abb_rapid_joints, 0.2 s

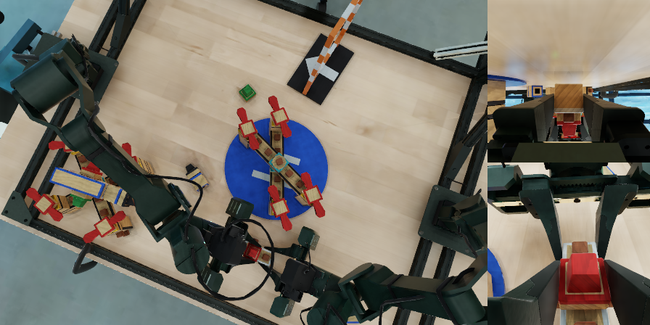R joints -29 131 81 14 -25 -16, 234 73 65, 1 85 -53, 100 -2 -1, 31. L joints 51 117 41 36 43 31, 235 108 32, -1 -88 -47, 100 -2 2, 31. Camera 158 31 766, -14 -7 -99, -38 93 -1
T_ROB_R: MoveAbsJ [-29.0,131.3,81.5,14.2,-24.9,-16.4], vmax, fine, tool0;
T_ROB_R: g_MoveTo 30.6;
T_ROB_L: MoveAbsJ [50.7,116.9,41.4,36.3,42.7,30.6], vmax, fine, tool0;
T_ROB_L: g_MoveTo 31.5;

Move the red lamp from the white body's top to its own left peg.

T_ROB_R: MoveAbsJ [-29.0,131.0,81.4,15.1,-25.4,-16.4], vmax, fine, tool0;
T_ROB_R: g_MoveTo 20.1;
T_ROB_L: MoveAbsJ [50.9,117.1,41.2,35.0,42.2,30.6], vmax, fine, tool0;
T_ROB_L: g_MoveTo 20.5;
